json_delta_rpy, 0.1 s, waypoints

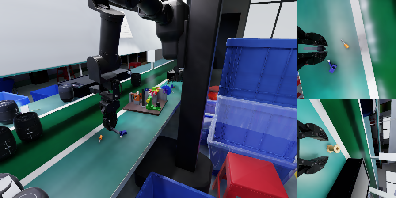R 179 -656 35, 64 -60 -47, -69 -73 0, 51. L 122 524 101, 9 -2 -100, -21 -98 0, 16. Camera -341 1039 533, 40 -83 -38, -90 -43 0

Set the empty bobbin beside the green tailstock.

{"right": {"position": {"x": 23.6, "y": -20.7, "z": -6.4}, "rotation": {"roll": -0.1, "pitch": 0.8, "yaw": -0.5}}, "left": {"position": {"x": -0.1, "y": 0.4, "z": 0.4}, "rotation": {"roll": 0.1, "pitch": 0.1, "yaw": -0.1}, "grip": 0.00}}
